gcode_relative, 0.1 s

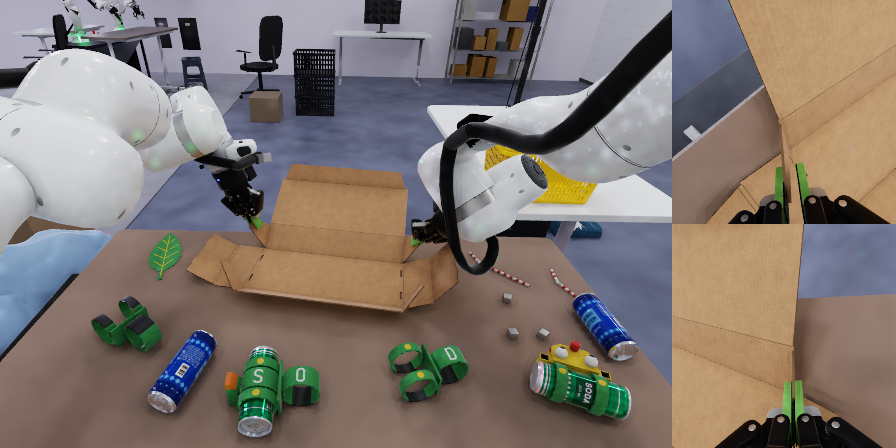R 639 -183 71, 51 40 -76, 20 -92 -34, 4. L 696 221 74, -6 -36 -93, -43 -83 35, 14. Camera -113 2 595, 84 1 -54, 2 -100 1

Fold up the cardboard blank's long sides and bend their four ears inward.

T1 G91 G1 X-0.6 Y-0.1 Z0.6 A-0.2 B-1.3 C0.3 S0.0
T2 G91 G1 X-0.7 Y0.6 Z0.1 A0.5 B-0.6 C-0.8 S14.2
